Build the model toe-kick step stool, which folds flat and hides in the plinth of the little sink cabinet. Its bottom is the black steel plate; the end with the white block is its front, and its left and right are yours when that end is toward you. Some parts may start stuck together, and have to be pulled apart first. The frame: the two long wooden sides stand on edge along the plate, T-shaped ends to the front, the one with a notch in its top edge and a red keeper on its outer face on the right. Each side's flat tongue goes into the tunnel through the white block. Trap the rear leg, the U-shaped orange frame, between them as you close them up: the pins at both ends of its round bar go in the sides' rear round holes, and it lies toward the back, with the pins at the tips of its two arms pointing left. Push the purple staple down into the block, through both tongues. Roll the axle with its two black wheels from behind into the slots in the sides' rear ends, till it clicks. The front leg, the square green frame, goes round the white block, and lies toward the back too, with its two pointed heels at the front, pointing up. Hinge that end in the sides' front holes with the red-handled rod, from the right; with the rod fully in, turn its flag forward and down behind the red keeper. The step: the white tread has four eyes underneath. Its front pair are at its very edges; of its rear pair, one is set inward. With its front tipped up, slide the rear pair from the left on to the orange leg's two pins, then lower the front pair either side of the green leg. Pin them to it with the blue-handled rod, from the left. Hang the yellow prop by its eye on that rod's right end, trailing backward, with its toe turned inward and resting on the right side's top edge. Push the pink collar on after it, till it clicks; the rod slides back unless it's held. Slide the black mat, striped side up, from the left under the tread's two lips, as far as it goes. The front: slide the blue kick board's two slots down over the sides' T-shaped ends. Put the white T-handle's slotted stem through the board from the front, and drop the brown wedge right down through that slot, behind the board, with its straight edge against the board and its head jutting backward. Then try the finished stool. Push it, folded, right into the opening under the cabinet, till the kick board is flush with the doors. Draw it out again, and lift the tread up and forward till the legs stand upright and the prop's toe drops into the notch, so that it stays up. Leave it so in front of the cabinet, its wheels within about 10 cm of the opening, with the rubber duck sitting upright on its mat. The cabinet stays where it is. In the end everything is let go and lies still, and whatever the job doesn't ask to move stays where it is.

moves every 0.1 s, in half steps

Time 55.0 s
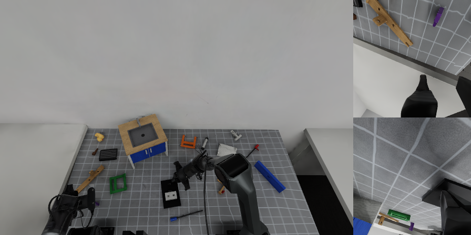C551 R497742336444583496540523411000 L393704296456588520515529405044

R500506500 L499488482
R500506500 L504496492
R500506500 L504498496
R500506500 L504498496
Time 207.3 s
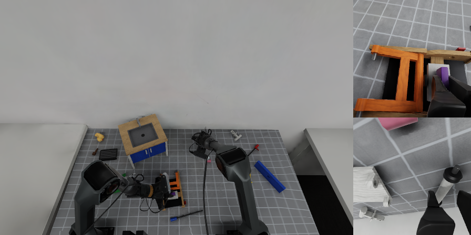C551 R544741392519587544408501539034 L496738317566575509515500401010

R507512516
R507508514
R505502512
R504498510
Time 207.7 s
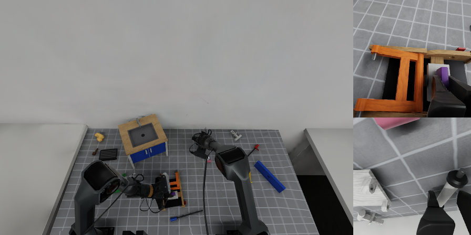C551 R544743392519588544408501539034 L496738317566575509515500401010

R504496510
R504496510
R504496510
R502498506
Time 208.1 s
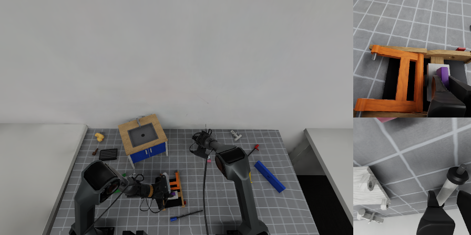C551 R545742393519587545408500539034 L496738317566575509515500401010

hold
hold
R500500500500500500465
R500498502500500500465
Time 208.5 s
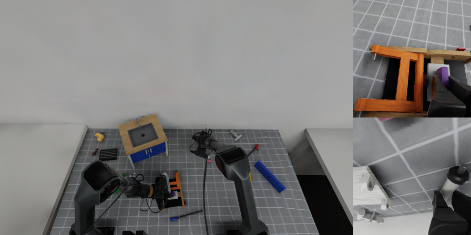C551 R545742393519587545408500540016 L496738317566575509515500401010

R500498502500500500480
R500500500500500500488
R500500498500502500488
R500500498500502500488
hold
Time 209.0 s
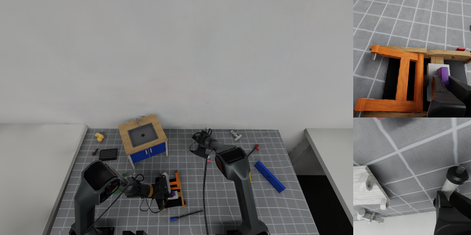C551 R545742394519587545408500540012 L496738317566575509515500401010

hold
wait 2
R500474496498502500490 L500500500500500500518
R498446494498504502490 L500500500500500500518
R493440484499516512490 L484478499500498500512
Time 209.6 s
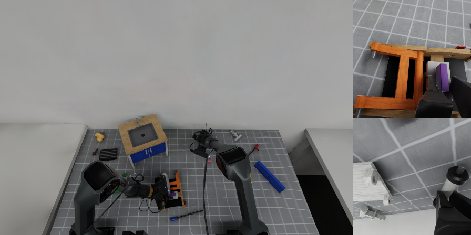C551 R545739393520588544409499542012 L495738316565576509515499401026

R489442477501530520490 L472456497
R486458467501538524490 L482442507498484494500
R486472459499542526490 L509430522495468486500
R486480455497544526490 L533432528493456480500
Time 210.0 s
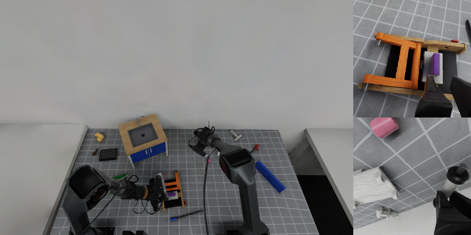C551 R544732389518589542420488559012 L490733314562578511523496403026

R482480455497544528490 L545436528491452478500
R480480455497544528490 L545446526489452477500
R480480453497544526490 L545450526487450477500
R480480453495544526490 L543454524489450475474
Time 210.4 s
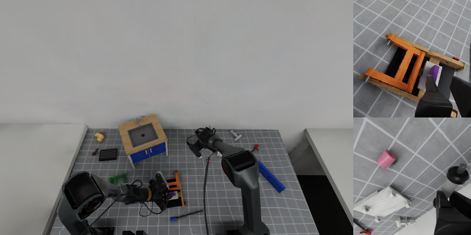C551 R541729383514592537439478576012 L494729315561576521546488412019

R480480453495544526490 L541456524489450475474
R480480455495544526490 L539458522489450475489
R480482455495544526490 L535462520489452477500
R478486457493544524490 L533468514489454477500
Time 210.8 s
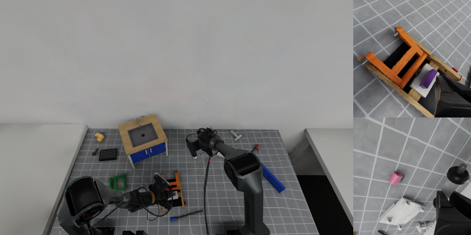C551 R539726377511594533463473589012 L496729314558576530567477430000

R478488457493544524490 L531472512487454477500
R478490459493544524490 L528478507487454479500
R476490461493544524490 L524484503485452479500
R476492465493544524490 L520494499485452481500
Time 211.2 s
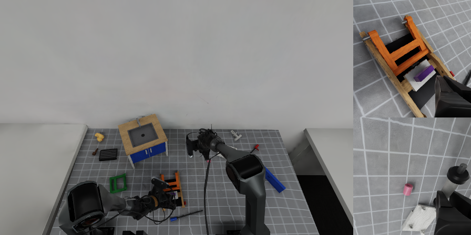C551 R536724371507596528489473596012 L497729311553577536580467450000

R474492465493546524490 L516504497485452481500
R474494465493546524490 L514518503489456483500
R474496467491546522490 L514528509493460482500
R474496469491546522490 L515526525499472484500
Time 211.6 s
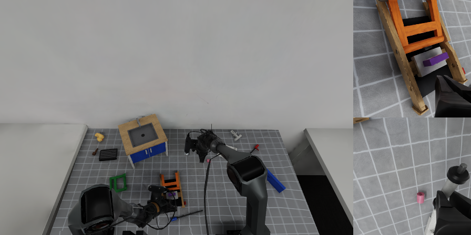C551 R533724367502597523517477596012 L495736308546579539588462472000

R475498471491546522490 L520518537503484486500
R475498471491546520490 L524500535507490486500
R473498473489544521490 L528486531509496486500
R473498473489544521490 L527478527509496486500
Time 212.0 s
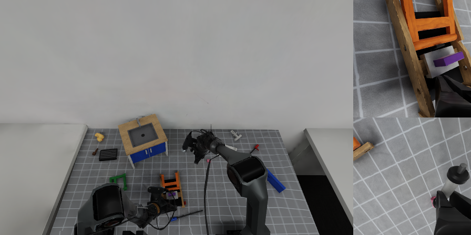C551 R530724364497598519543484589012 L494740309546579540589461476000

R473498475489546521490 L527478527507496488500
R473498475489546521490 L525478525507496488500
R473496473489546519490 L525478525507496488500
R473496473489546519490 L523480523507496490500
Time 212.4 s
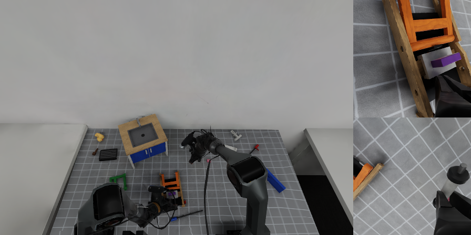C551 R526724362492598516565493575012 L496739310547578541588459476000

R473496475487546519490 L517482517508498492500
R473496475487546519490 L508490510504498496500
R473496475487546519490
R473496475485546517490
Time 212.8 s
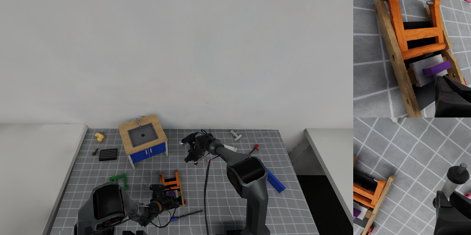C551 R523724359487598512583504556012 L498738313549575544587457475000

R473494475485544517490
R473494475485544517490
R471494475485546517490
R473494475485546517490
